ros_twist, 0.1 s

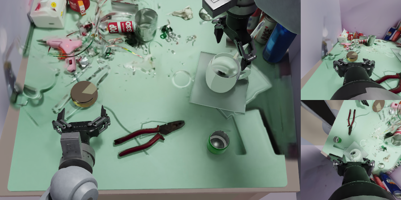R 574 -228 168, -13 -5 -99, 87 47 -14, 101. L 491 158 52, 86 5 -51, 6 -100 0, 101. Camera 89 -17 1030, 39 -1 -92, -2 -100 0

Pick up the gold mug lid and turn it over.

right_twist: {linear: {x: 0.000, y: 0.000, z: 0.000}, angular: {x: 0.00, y: 0.00, z: 0.00}}
right_gripper: {position: 0.102}
left_twist: {linear: {x: 0.102, y: 0.007, z: -0.064}, angular: {x: 0.00, y: 0.00, z: 0.00}}
left_gripper: {position: 0.102}
